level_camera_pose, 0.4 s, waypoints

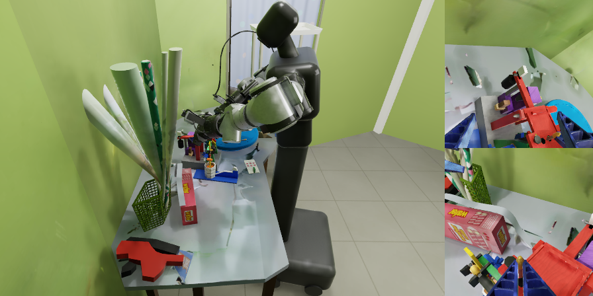R -65 651 1120, -73 40 -55, -56 12 82, 7. L -123 588 996, -60 44 66, 36 -59 72, 82. Camera 886, 0 57 82, 100 0 0
R484663530427540445444512582007 L469647499440544566536441572082

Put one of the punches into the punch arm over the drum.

R484664530428541443442511581000
